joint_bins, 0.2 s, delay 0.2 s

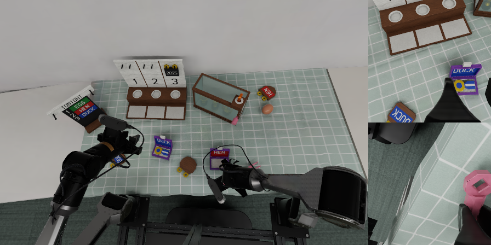R joints 72 93 -38 -14 47 -38, 108 -119 39, 11 -17 -98, 88 48 2, 16. L joints -12 46 -44 0 54 5, 216 244 239, 59 -17 -79, -32 -95 -4, 36. Camera 0 0 850, 39 10 -91, 2 -100 -9

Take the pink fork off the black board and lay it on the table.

128 128 128 128 128 128 0 130 128 128 127 128 130 92
